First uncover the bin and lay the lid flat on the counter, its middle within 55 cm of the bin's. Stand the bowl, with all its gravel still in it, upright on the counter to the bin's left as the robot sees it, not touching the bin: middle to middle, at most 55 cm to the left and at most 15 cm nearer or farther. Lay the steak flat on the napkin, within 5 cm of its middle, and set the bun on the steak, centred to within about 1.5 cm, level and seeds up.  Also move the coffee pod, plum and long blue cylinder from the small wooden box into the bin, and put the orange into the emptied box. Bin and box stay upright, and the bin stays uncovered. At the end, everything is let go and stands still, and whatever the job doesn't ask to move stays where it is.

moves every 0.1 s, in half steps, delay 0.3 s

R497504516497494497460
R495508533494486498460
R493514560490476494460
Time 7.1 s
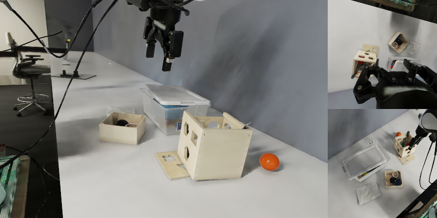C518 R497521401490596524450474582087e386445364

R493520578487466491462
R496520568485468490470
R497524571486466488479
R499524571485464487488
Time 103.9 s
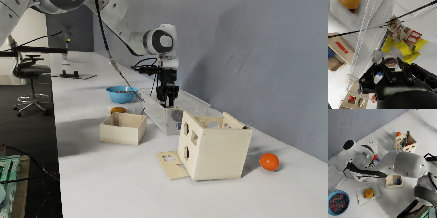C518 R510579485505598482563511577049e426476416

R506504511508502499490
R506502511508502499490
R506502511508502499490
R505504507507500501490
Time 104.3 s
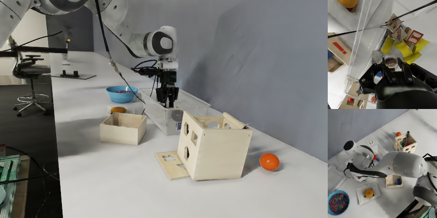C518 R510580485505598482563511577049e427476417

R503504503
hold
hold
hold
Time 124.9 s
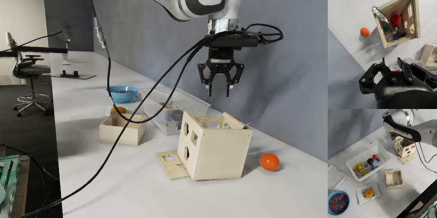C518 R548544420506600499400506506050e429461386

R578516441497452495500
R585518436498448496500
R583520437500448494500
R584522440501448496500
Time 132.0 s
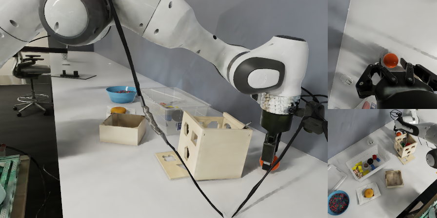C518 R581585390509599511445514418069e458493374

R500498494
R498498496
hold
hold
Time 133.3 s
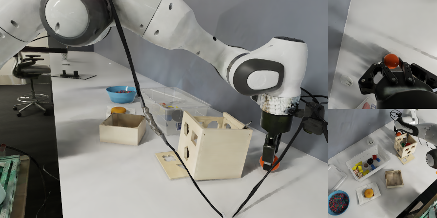C518 R582586390510599510445514418052e458493374

R498458499
R498416499
R498380499
R496352499
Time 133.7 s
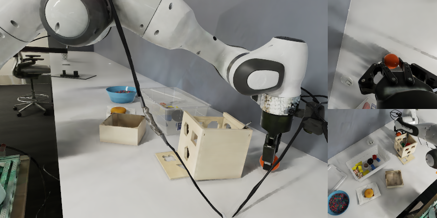C518 R582586390510599511445514418052e458493374

R493340499
R474344506
R458354511499506502490
R436390522497508503490
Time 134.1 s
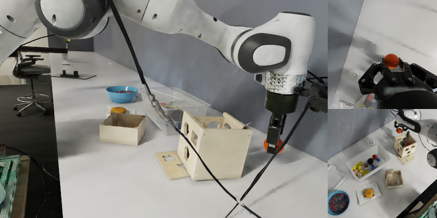C518 R582573390510599511446514417052e456490374

R418420530498512506490
R403448535496512507490
R418474524496510507490
R412488522495510506490
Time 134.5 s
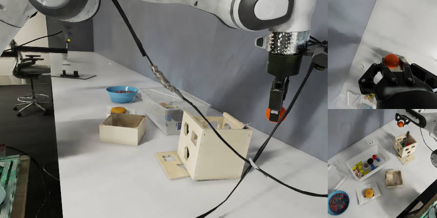C518 R579548392511599511446515417052e451481374

R408496521495512503490
R401500525495514503490
R419500520494512500490
R415498522494512500490
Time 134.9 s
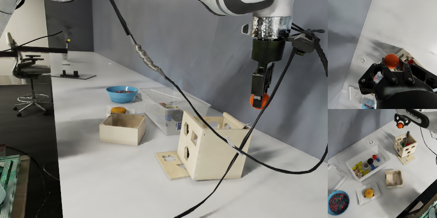C518 R568542397508599511443513419052e443471376

R409498522493512499490
R401500525493514499490
R421500518494510498490
R418498519491510498490
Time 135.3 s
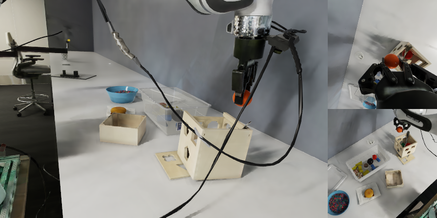C518 R557542402506599510440512421052e434463376

R414498520491512498490
R405500524491512498490
R425500520493510496490
R422498520493510496490
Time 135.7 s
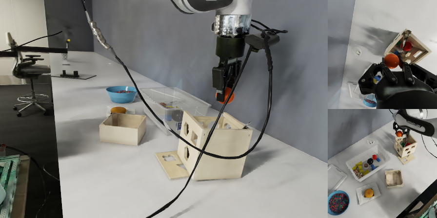C518 R547542406505599509437510423052e426458377

R418498521493510496490
R408498526491510498490
R428498522491508495490
R425496522491510495490
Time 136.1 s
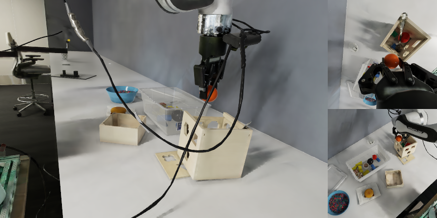C518 R535542410504600508434509425052e417453377

R422496523491510495490
R411498526493510496490
R430498519491508495490
R428496522491508495490
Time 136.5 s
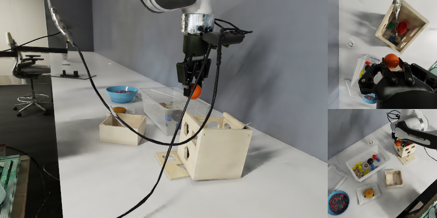C518 R525542414502600507432507427052e410450377

R425496522492510493490
R415498527491512495490
R433498519492510493490
R429496521492508493490
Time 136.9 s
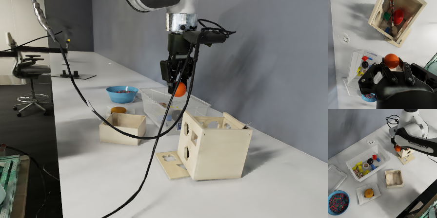C518 R514542419501600506429505429052e402448376

R426496521492510493490
R417498526494510495490
R433498522494508495490
R431504522494508495490
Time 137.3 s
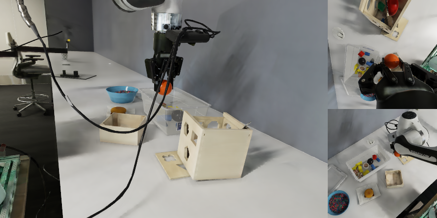C518 R502542424500600504427503432052e394446375

R428512525495510496490
R418518530495512496490
R435514526497510495490
R438526526497510495490
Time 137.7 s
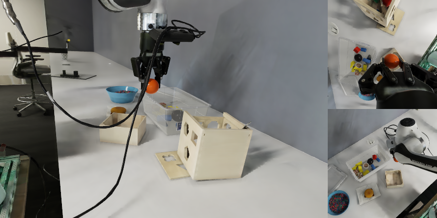C518 R491543427499600503425501434052e387445374

R441538523498510496490
R435554526498510496490
R453542520498508496490
R462554517500506494490
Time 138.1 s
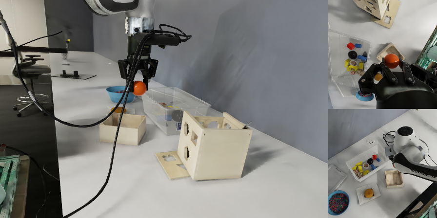C518 R482546431499600501423499436052e382445373

R468562515500506494490
R468576515500508494490
R475562513500506494490
R485570514498504496490
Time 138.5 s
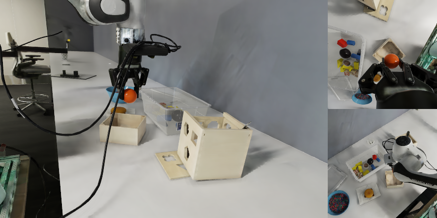C518 R473555434497600501421498438052e381445373

R495574515498504496490
R501578514
R501576514
R504566514
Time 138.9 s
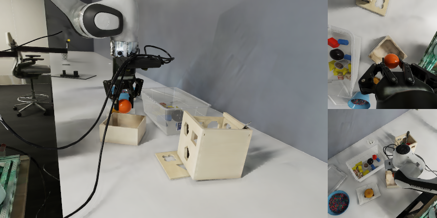C518 R469563434498600500420499439052e381445374

R505554512
R508544512497500495490
R508536509498500493490
R508530509498500493490
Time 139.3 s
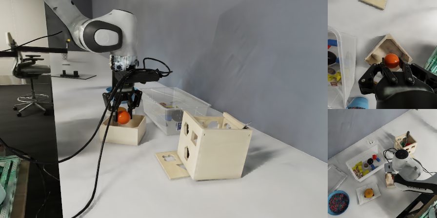C518 R468575435497600501420498441052e387445377

R506526508497500495490
R506524508497500495490
R508524509497500495490
R508524509497500495490
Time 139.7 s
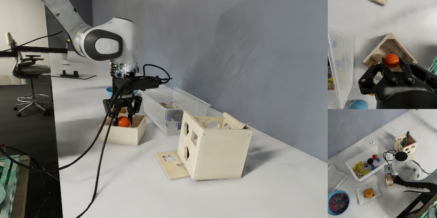C518 R468580435497600502419499441052e391446378

R508518509497500495490
R508512509497500495490
R508508509498500493490
R509504508498498493490
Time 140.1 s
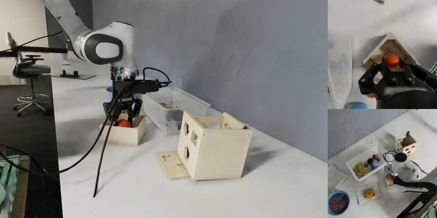C518 R468583435497600501419498441052e393446379

R505504507497498495490
R502502504
hold
hold
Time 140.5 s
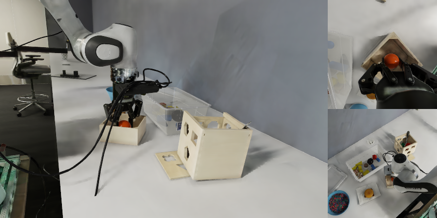C518 R469584436499600501419500441052e394446380

R504500498
R503500497
R503500497
hold
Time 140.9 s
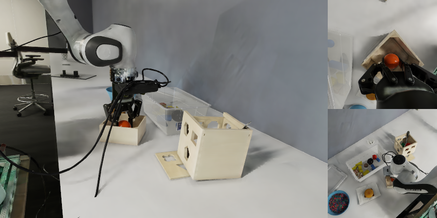C518 R469584436500600500420500440052e394446380

hold
hold
hold
R500500500500500500514
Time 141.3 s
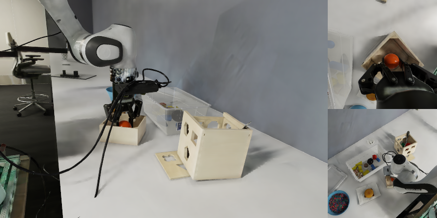C518 R469584436500600500419500441052e394446380

R500500500500500500514
R500498500500500500514
R500498500500500500510
R500482500
R500464500
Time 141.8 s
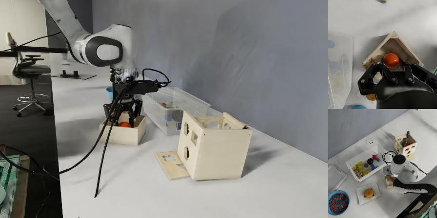C518 R469584436500600500419500441060e394446380

R500426500
R497392497
R493360496
R490342496
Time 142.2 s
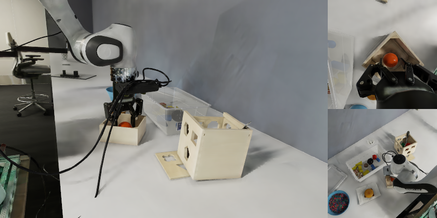C518 R470583436500600500419500441065e394446380

R485348495
R483358496505498504500
R481404497505498507500
R479444500505496507500
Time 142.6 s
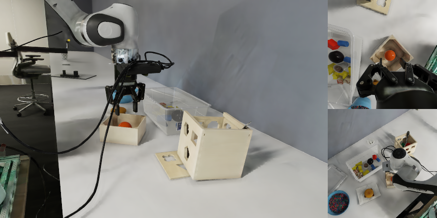C518 R472569437502600498419500441065e386445376

R479476503506496508500
R478490504505496510500
R480492504505496510500
R480492504505496510500
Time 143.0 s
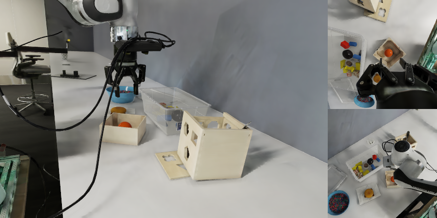C518 R472552435504600498418502442065e377445373

R485492505505496507500
R490492505
R495492503
R497494500
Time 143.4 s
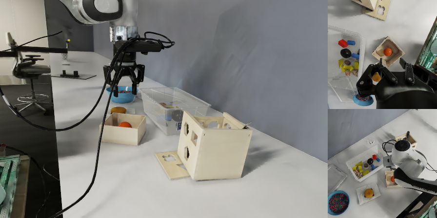C518 R470552436501600499419500441065e377445372

hold
hold
hold
hold
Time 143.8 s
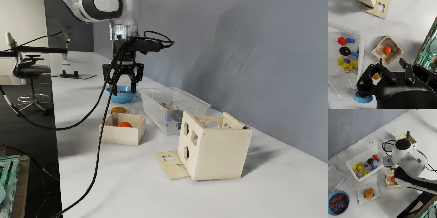C518 R469551436499600500420500440065e376445371

hold
hold
hold
hold
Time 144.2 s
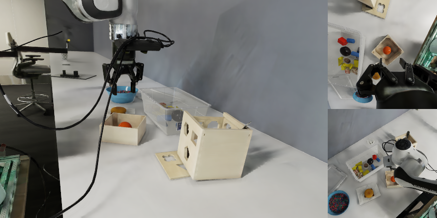C518 R469551436500600500420500440065e376445371

hold
hold
hold
hold
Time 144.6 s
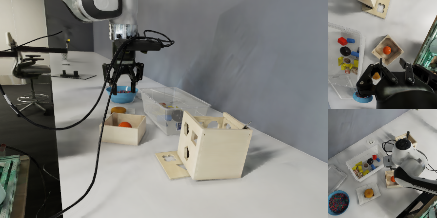C518 R469551436500600500420500440065e376445371

hold
hold
hold
hold
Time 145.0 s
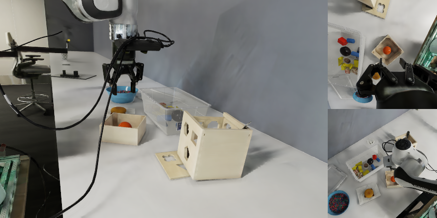C518 R469551436500600500420500440065e376445371

done
